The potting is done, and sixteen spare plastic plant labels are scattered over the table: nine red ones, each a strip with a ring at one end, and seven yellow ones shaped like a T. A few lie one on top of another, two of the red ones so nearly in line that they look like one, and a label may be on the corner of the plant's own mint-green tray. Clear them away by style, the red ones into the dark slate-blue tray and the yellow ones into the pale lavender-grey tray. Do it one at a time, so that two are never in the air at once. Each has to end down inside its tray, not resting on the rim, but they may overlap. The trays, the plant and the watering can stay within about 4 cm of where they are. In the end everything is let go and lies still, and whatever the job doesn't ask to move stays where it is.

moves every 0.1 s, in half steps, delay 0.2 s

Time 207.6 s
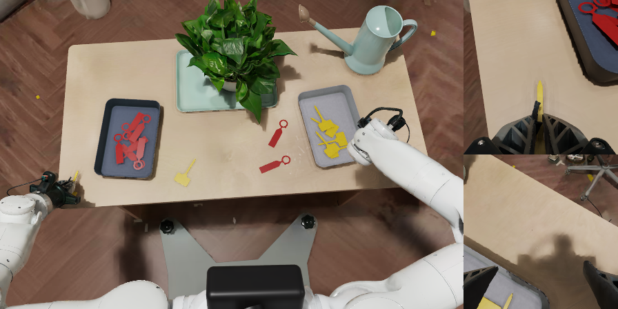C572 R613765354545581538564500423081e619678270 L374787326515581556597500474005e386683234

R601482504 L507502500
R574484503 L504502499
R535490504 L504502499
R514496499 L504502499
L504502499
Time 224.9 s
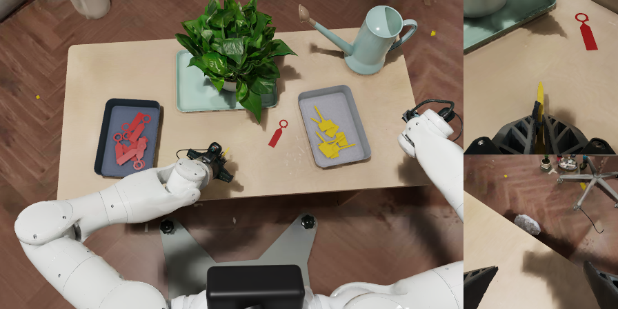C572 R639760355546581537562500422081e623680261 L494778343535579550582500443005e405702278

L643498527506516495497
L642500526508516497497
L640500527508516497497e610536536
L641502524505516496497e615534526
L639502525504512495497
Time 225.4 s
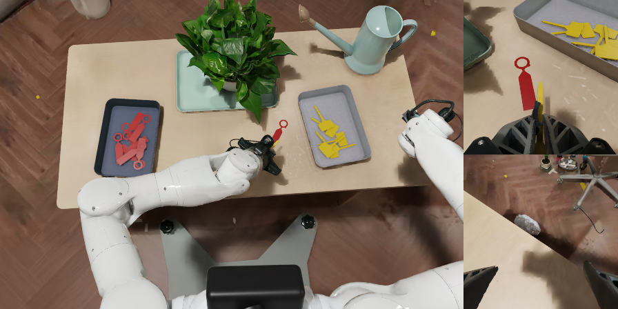C572 R639760355546581537562500422081e623680261 L532777349545575549573501431005e430712292

L640500527506512495497
L639502528508510497497
L636506528507508500496
L605528523504506499496e625504479
L576550519503504500496e609510466
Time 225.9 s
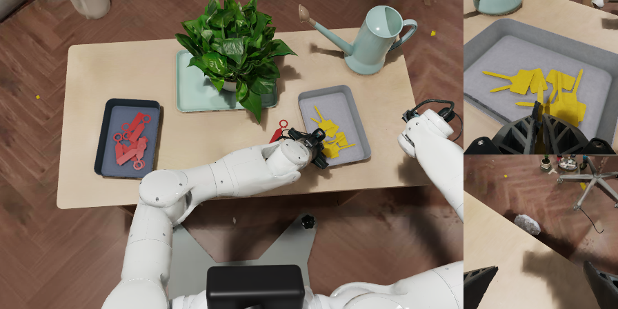C572 R639760355546581537562500422081e623680261 L569777355554570546564502423005e461716297

L531564512
L508554504
L494536505
L497514500
hold
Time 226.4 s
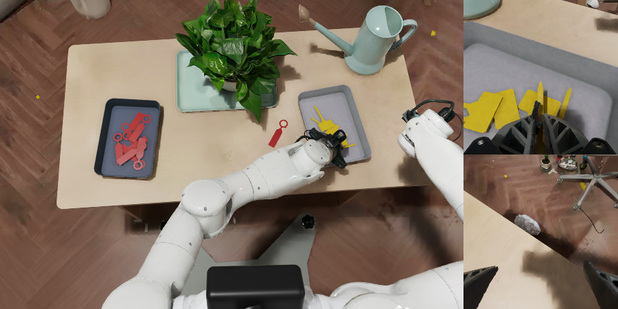C572 R639760355546581537562500422081e623680261 L583787358555569546562503421005e482717292

hold
hold
L500500500500500500516
L500500500500500500516
L500500500500500500512
hold
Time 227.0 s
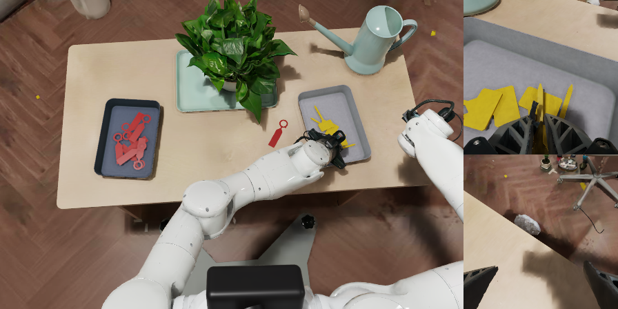C572 R639760355546581537562500422081e623680261 L583788358555570546562503422014e483717291

hold
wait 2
L487476499
L474450499
L426450499496490501521
L384466493491480504521
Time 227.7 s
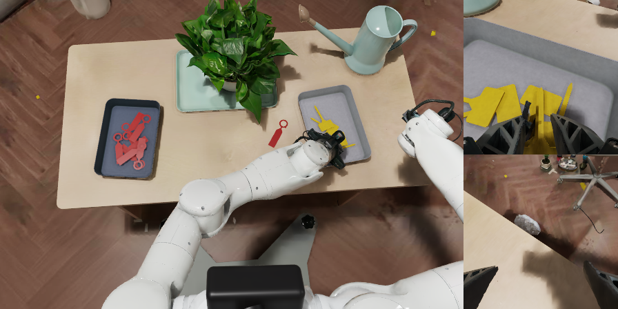C572 R639760355546581537562500422081e623680261 L581786358554570546562503422020e478718292

L360484490485470506511
L363490485485464506500e406550469
L367492487486466505500e418550461
L372494486487468502500
L399492496494478502500
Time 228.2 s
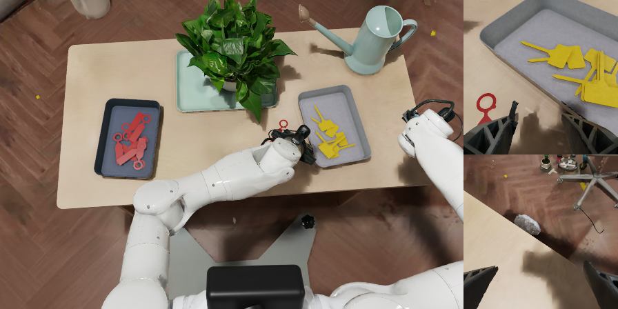C572 R639760355546581537562500422081e623680261 L548781357537578550579501439041e454723292

L432496495498488501500
L468498496
L490500497
hold
hold
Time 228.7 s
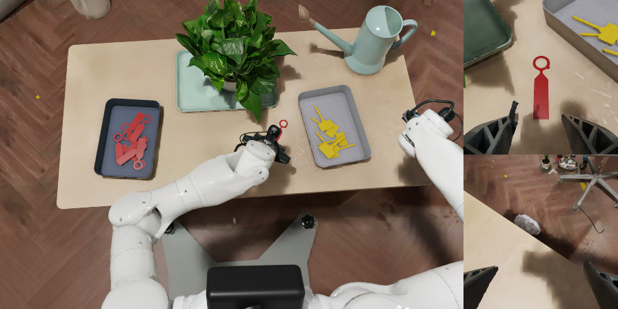C572 R639760355546581537562500422081e623680261 L529780355528581552587501451041e442728287

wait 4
L510538520
L519578540
L510580527
L499556508
L500530500
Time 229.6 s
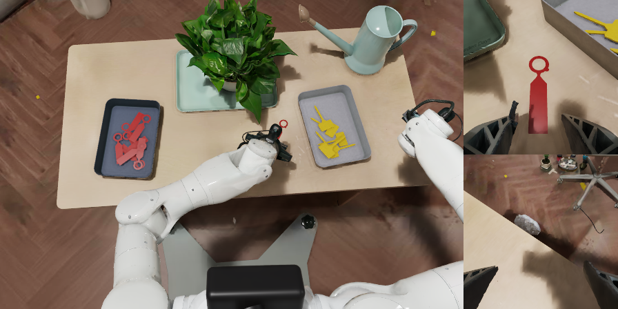C572 R639760355546581537562500422081e623680261 L532789360529580552587500451041e445728287

L500518497
L502508499500500500491
L502506499500500500491
L502504499500502500473
L500504497498502501477
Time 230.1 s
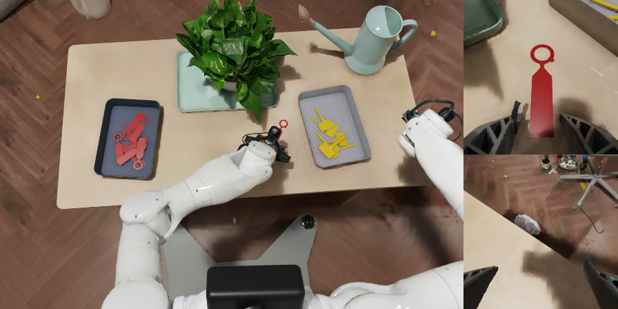C572 R639760355546581537562500422081e623680261 L532794361529581552588500452036e447729287

L497504500500500503489
L497504500500500500489
L499504498500500500489
L499490498
L499474498
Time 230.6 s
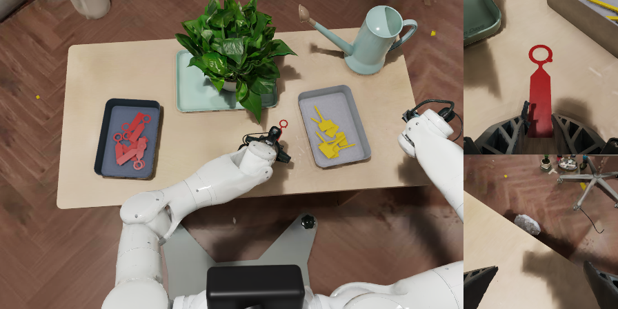C572 R639760355546581537562500422081e623680261 L532794361529580552587500451022e447729287

L501440502
L502416503
L505440504
L504478502
L498500501
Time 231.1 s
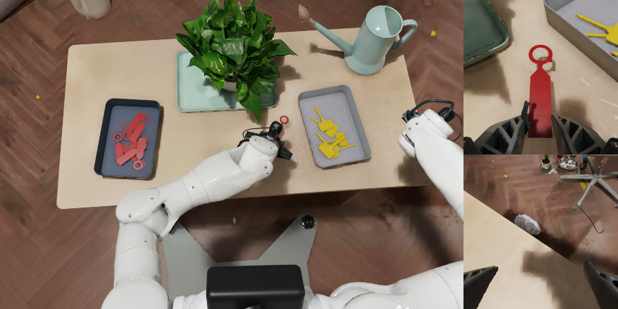C572 R639760355546581537562500422081e623680261 L532783360529581551587500451022e445727288

hold
hold
L470492499
L441482500
L399480504
L377484500
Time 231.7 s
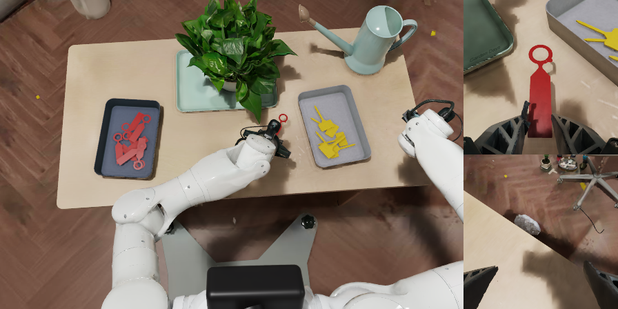C572 R639760355546581537562500422081e623680261 L528781360529581552587500451022e441726287

L358490501
L360492500
L361496502e403450454
L361498502e412446450
L358498501
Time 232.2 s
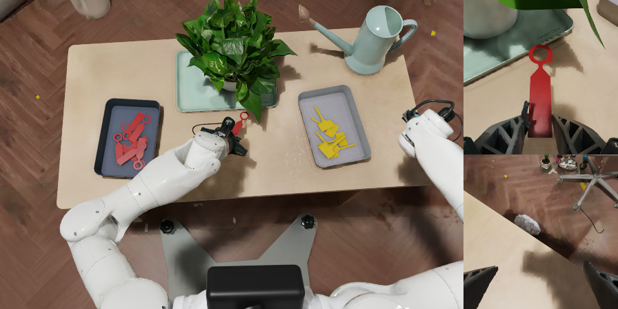C572 R639760355546581537562500422081e623680261 L495778361529581551587499451022e416719279

L357500500
L358500501
L355502501
L354502502
L354504502
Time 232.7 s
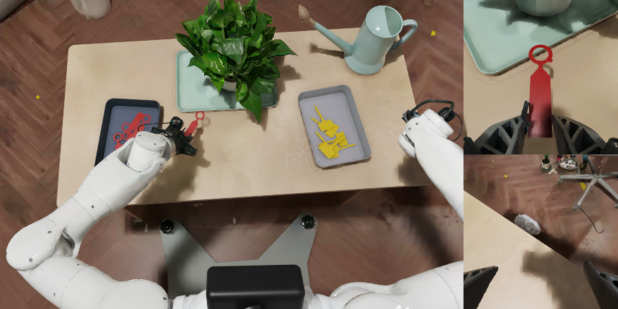C572 R639760355546581537562500422081e623680261 L460777361530580551587499450022e398706265

L354508502
L354514502
L385538501e498508487
L417562501e507526500
L463562497
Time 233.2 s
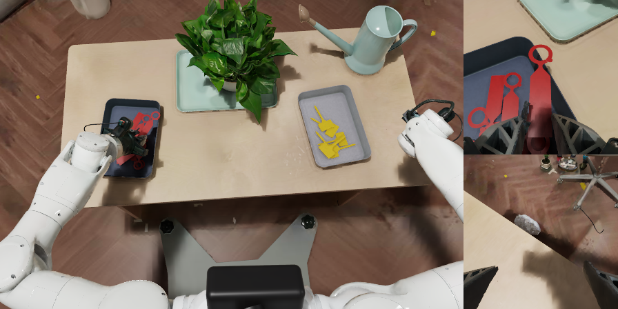C572 R639760355546581537562500422081e623680261 L425779361529580552587500451022e391698256

L484550499
L499530498
L499514496
hold
hold
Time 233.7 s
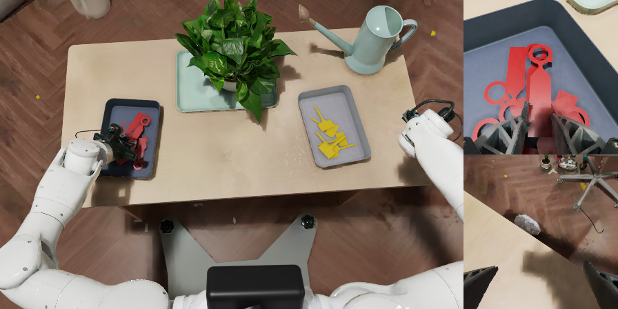C572 R639760355546581537562500422081e623680261 L417790361529580552587500451022e393703257

hold
L500502497498500501516
L502502499498500501516
L501500502500500500511
hold
hold
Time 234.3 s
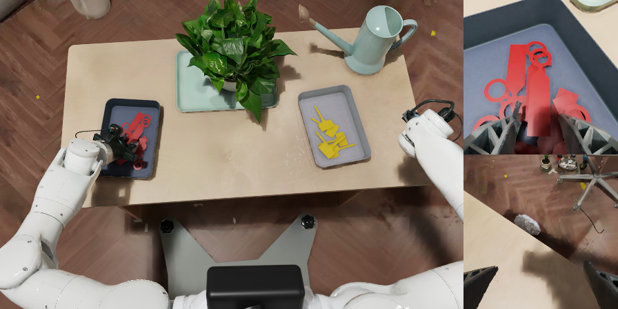C572 R639760355546581537562500422081e623680261 L417791361528581551587500452036e393703257

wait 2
L501476494
L500452490
L501420467503500500540
L506404444503502500540
L507404424500502500531
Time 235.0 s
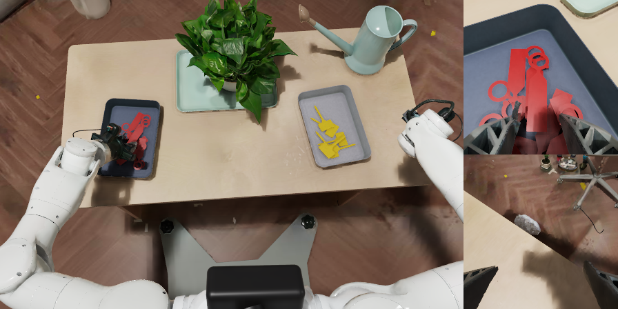C572 R639760355546581537562500422081e623680261 L417784359528581551588500452044e391699253

L511408416500502500511
L509418417
L510426419
L507444438
L505460459
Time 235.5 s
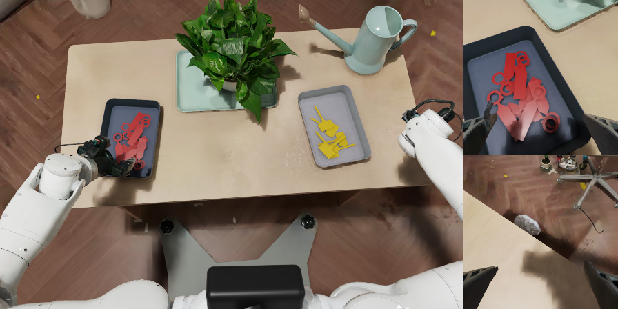C572 R639760355546581537562500422081e623680261 L418762339529581551587500451082e386681235

L506480481
L504492495
L504498499
L502498499
hold
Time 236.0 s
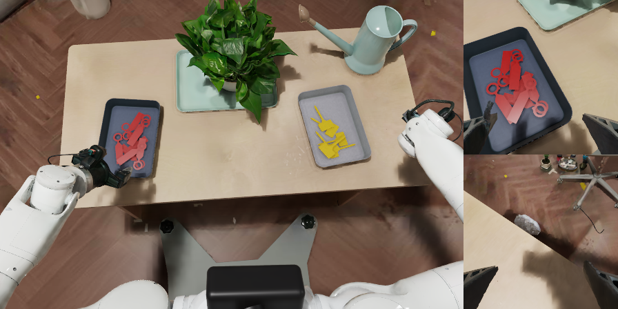C572 R639760355546581537562500422081e623680261 L418755332528581551587500451082e387673227

hold
hold
hold
hold
hold
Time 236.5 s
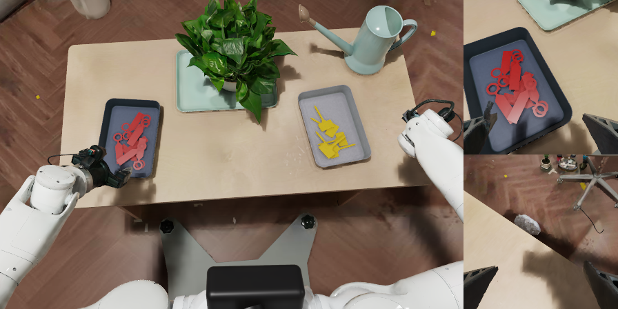C572 R639760355546581537562500422081e623680261 L418755332528581551587500451082e387673227

hold
hold
hold
hold
hold
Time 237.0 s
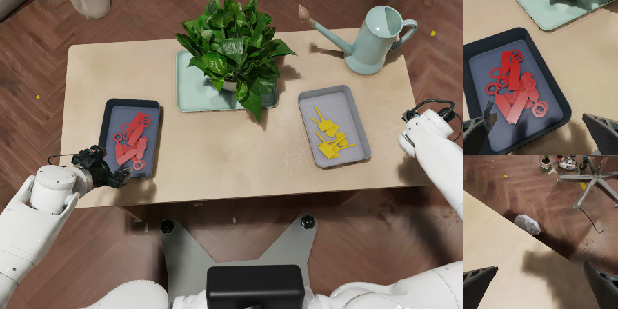C572 R639760355546581537562500422081e623680261 L419755332529581551587500451082e387673227

done
